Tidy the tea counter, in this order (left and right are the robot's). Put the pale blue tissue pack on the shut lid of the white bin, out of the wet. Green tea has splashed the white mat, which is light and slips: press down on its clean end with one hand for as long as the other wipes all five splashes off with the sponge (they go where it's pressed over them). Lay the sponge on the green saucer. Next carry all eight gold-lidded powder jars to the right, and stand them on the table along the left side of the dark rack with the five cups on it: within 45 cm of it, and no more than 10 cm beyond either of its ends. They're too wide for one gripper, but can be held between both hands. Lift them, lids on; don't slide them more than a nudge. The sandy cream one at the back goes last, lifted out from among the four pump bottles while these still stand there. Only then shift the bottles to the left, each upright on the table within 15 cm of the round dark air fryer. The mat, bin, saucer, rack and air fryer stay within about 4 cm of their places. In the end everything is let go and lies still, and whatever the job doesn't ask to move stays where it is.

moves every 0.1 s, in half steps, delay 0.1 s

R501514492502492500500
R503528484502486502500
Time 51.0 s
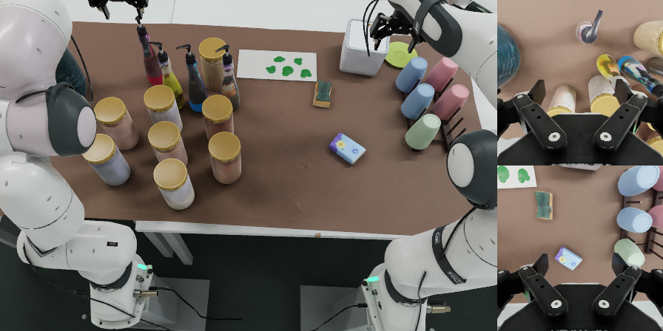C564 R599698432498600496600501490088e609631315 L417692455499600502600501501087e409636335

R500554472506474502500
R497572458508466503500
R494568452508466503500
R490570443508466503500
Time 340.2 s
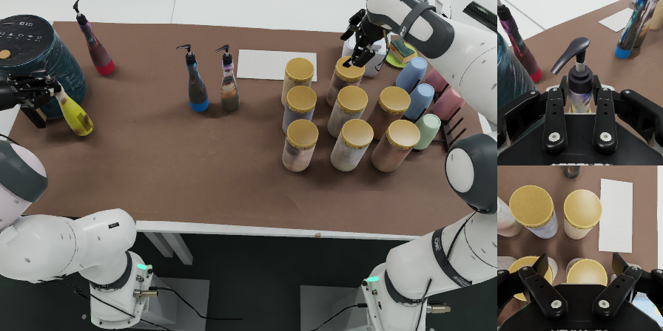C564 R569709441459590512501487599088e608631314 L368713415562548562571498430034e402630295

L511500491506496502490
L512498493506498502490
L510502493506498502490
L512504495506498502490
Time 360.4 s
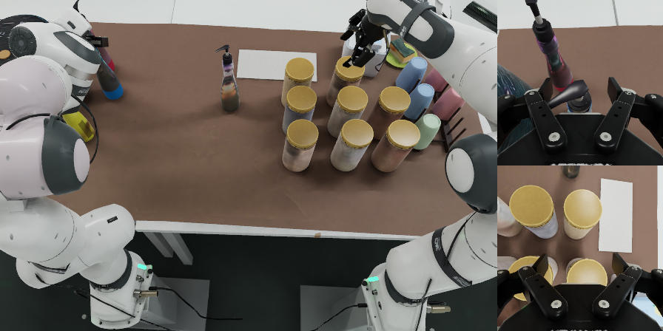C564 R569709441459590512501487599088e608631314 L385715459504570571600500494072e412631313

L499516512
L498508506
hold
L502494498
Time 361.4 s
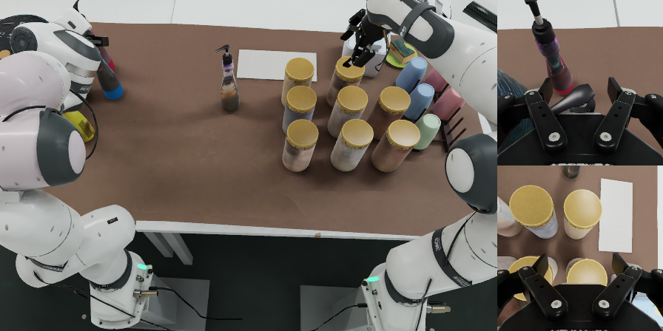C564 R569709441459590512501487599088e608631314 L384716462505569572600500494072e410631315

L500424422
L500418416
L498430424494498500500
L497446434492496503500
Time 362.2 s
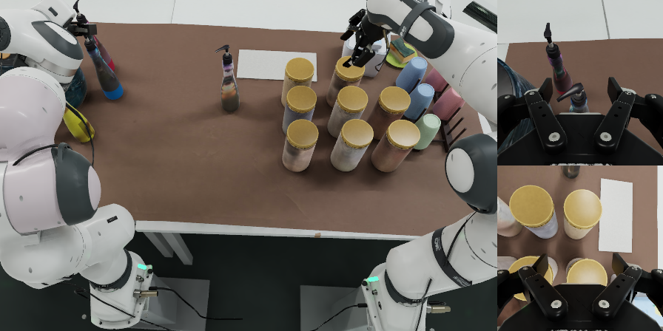C564 R569709441459590512501487599088e608631314 L385696453506567574600500492072e419631299

L494518472490496501500
L494516472490496501500
L494512476492496501500
L497504482
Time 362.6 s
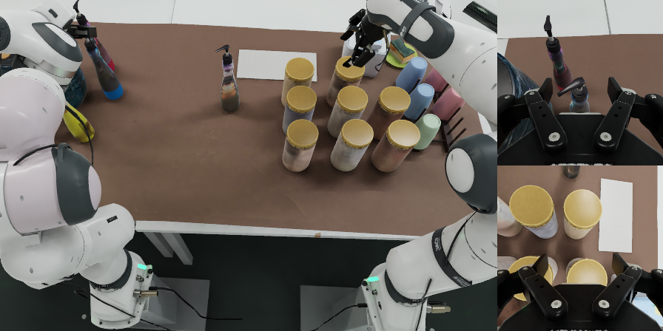C564 R569709441459590512501487599088e608631314 L384698451506569572600500492072e419631299

L501500488
L504500494
hold
L502500504
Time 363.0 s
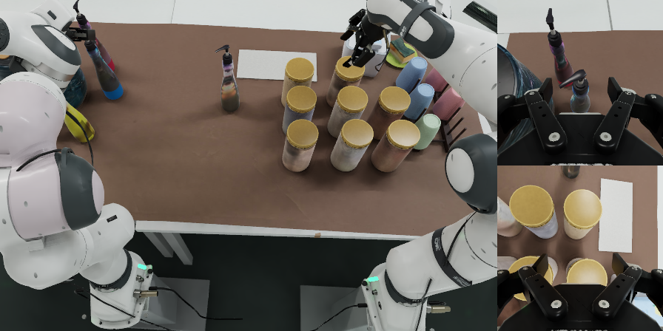C564 R569709441459590512501487599088e608631314 L383698449505570571600500494072e420631297

L500500506
L498500506
L498500506
L498500506
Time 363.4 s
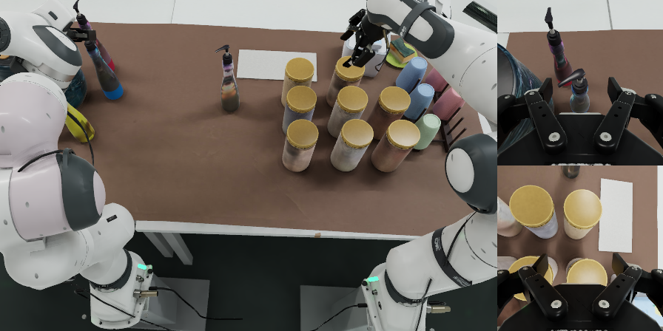C564 R569709441459590512501487599088e608631314 L384698449505570571600500494072e421631297

L500500506
L500500506
L498500506
L498498506
L498498506
L503484492500506502500
L506468477500514502500
L521444452496530504500
L531422430496542506500
L548416420497552508500
L564420421497556508500
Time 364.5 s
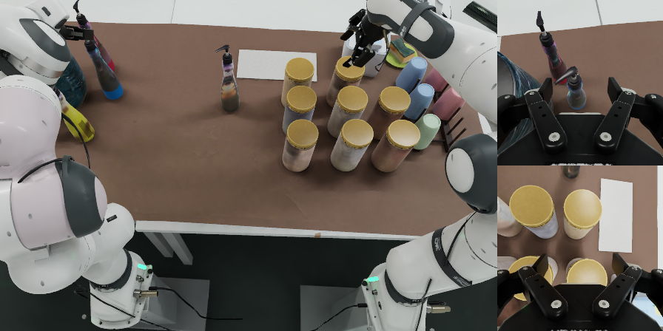C564 R569709441459590512501487599088e608631314 L386692444513572568598500481072e422632293

L583440436497558508500
L593458451497560508500
L570476471500544506500
L571488483500542506500
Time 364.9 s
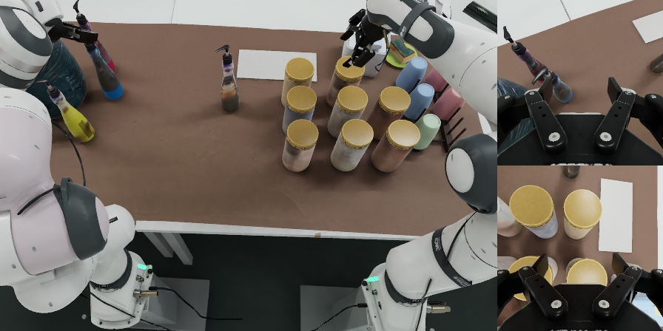C564 R569709441459590512501487599088e608631314 L397684435527576560590503457072e424633285

L579494486498546506500
L571496489498542504500
L576498498500542504500
L581506506500544504500
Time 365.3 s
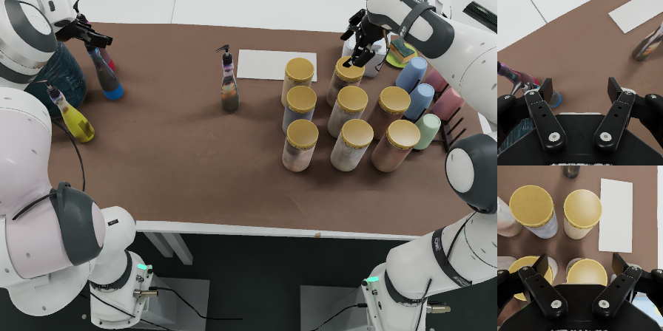C564 R569709441459590512501487599088e608631314 L408683432534578553581504441072e422633284

L581512510498542504500
L587516516498544504500
L590520519496544504500
L592522521496544504500
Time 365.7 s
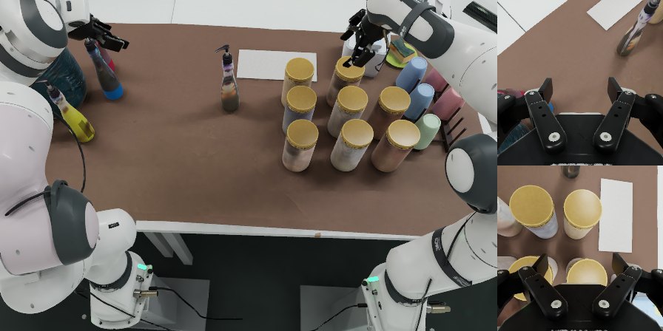C564 R569709441459590512501487599088e608631314 L420685432541580545569505428072e420632286

L596522523496546504500
L598522525498546502500
L598520523498546502500
L598520523498546502500
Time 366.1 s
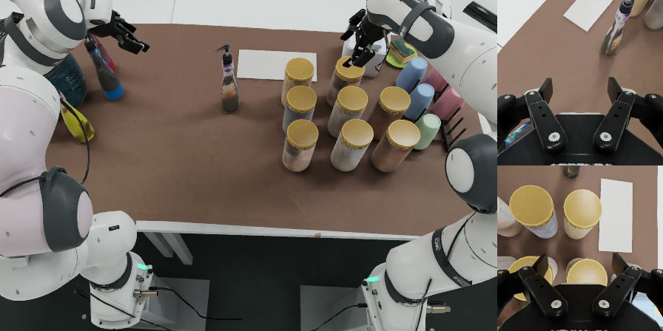C564 R569709441459590512501487599088e608631314 L433689434546582534555504416072e417631292

L600520523498544504500
L602520522496544504500
L574512519498534502500
L574512521498536500500
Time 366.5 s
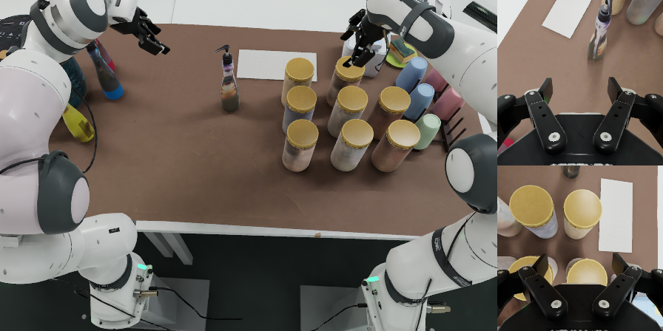C564 R569709441459590512501487599088e608631314 L447693436549584524539504408072e415630300

L578514520498538500500
L592516519498542500500
L578512518498534500500
L576514518498534500500
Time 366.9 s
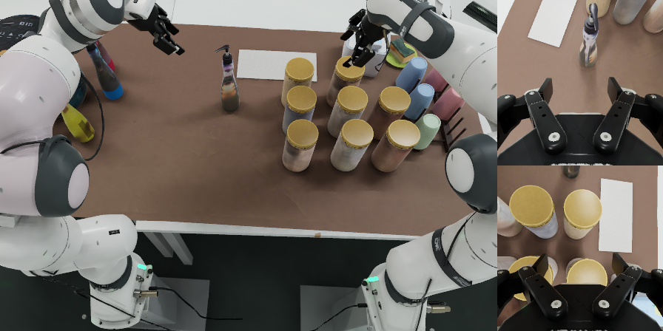C564 R569709441459590512501487599088e608631314 L458695437550585515525502403072e414630308

L569512517498532500500
L569510515498532500500
L565508515500530500500
L557508514500526498500
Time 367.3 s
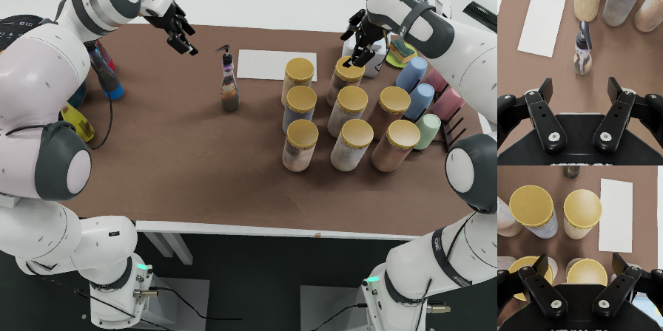C564 R569709441459590512501487599088e608631314 L467697439550586508514501401072e413631315

L541506511500522498500
L535504509500520498500
L531502508500518498500
L533502506500518498500
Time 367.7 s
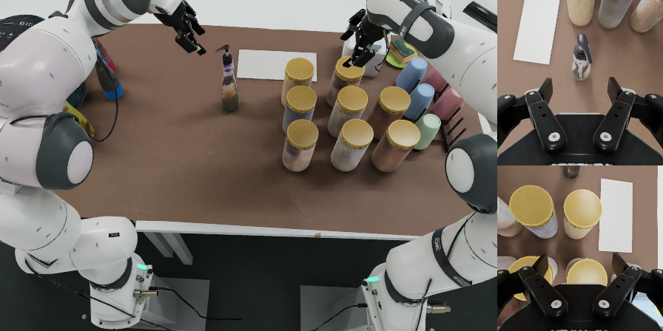C564 R569709441459590512501487599088e608631314 L472699440550587504508500400072e413632320

L533504506500518498500
L533504506500518498500
L533504506500518498500
L529504506502516498500
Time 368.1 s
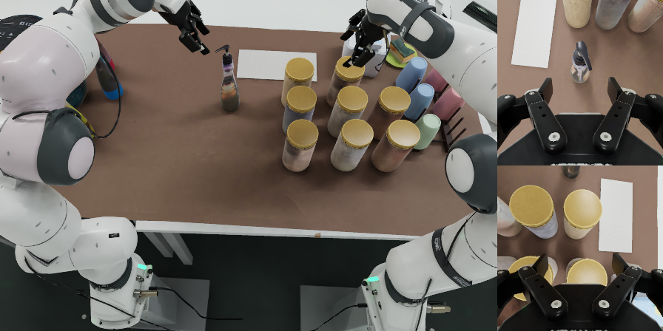C564 R569709441459590512501487599088e608631314 L474699440549587501504499400072e413633323

L524502504502514498500
L518502505502512498500
L514500503502512498500
L514500503502512496500
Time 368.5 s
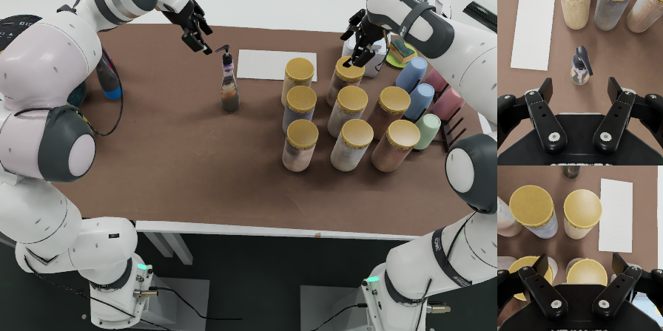C564 R569709441459590512501487599088e608631314 L476699441549587500502499400072e413633324

L514502501502512496500
L512502503500508496500
L510502501
L506498502
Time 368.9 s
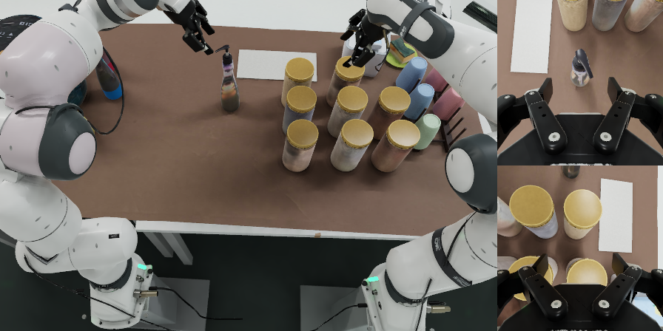C564 R569709441459590512501487599088e608631314 L477700441550587499498500400072e413633326

hold
L498496500
L498496498
hold
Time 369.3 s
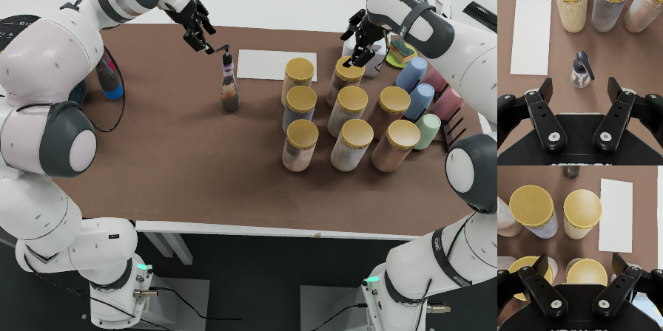C564 R569709441459590512501487599088e608631314 L478700441550587498497500400072e413634327

L502498496
L502498496
L502498496
hold
hold
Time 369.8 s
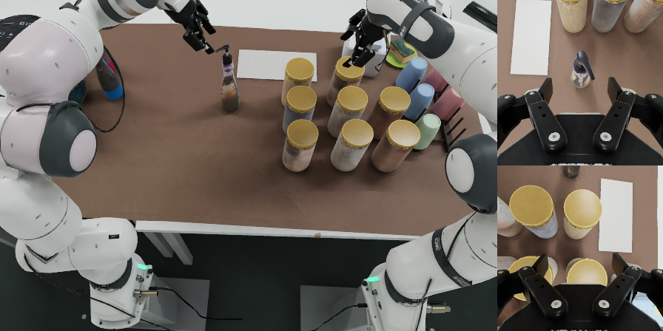C564 R569709441459590512501487599088e608631314 L478699441550586498497499400072e413634327

hold
hold
L506514496
L514530495
L526552494
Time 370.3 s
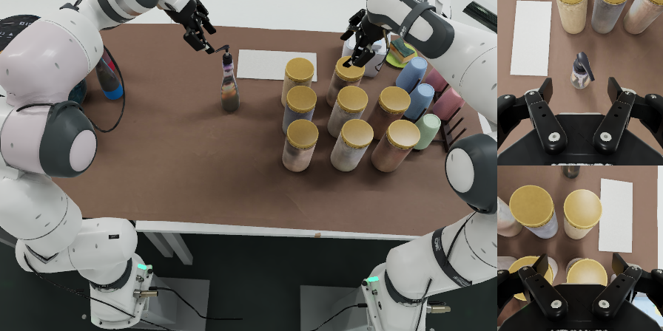C564 R569709441459590512501487599088e608631314 L478700441551586498497499400072e413634327

L532566498
L532566502
L531560506
L527552508
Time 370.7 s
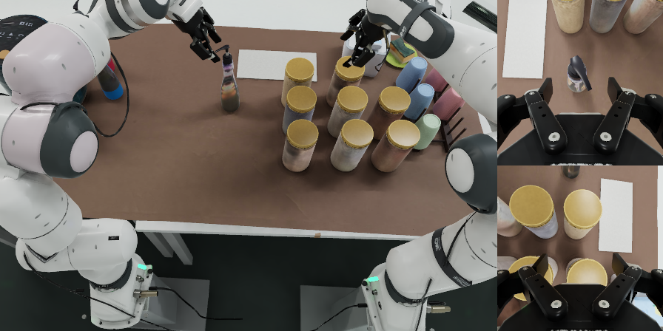C564 R569709441459590512501487599088e608631314 L482707439550586497497498400072e413634327

L525544508
L523538508
L519528509
L517524507
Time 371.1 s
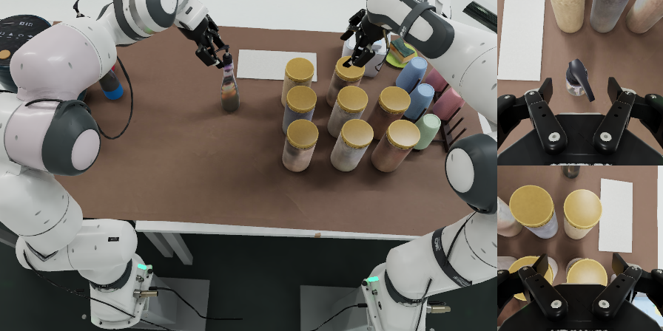C564 R569709441459590512501487599088e608631314 L484712439550586497497498400072e414634329

L517524507
L517526507
L519528507
L519526509
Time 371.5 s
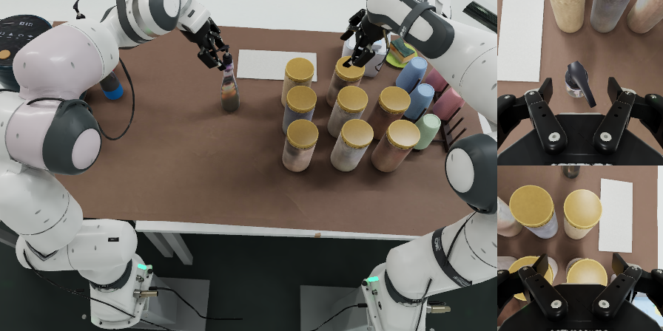C564 R569709441459590512501487599088e608631314 L485714439550586497497498400072e414635330

L517520509
L513516509
L511512507
L511510507
